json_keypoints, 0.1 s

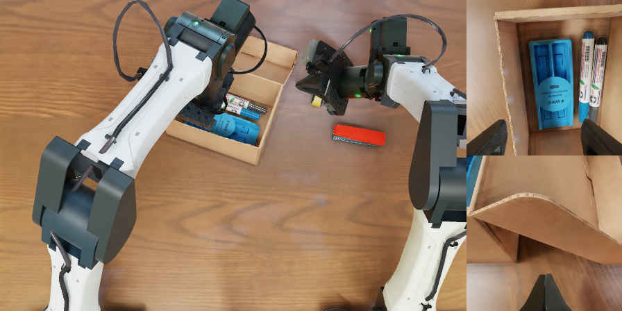R 452 -144 61, 26 73 -63, 94 -35 -2, 0. L 375 47 137, 11 5 -99, 91 -41 8, 51. Camera 22 23 914, 32 -3 -95, -3 -100 3
{"right": {"points": [420.5, -232.2, 136.4, 442.3, -140.8, 61.1, 461.1, -147.8, 60.7]}, "left": {"points": [361.6, 40.9, 256.2, 407.2, 32.3, 140.0, 343.1, 61.2, 134.2]}}

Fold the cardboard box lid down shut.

{"left": {"points": [348.4, 55.7, 257.4, 388.0, 40.7, 139.1, 318.3, 68.0, 136.0]}}
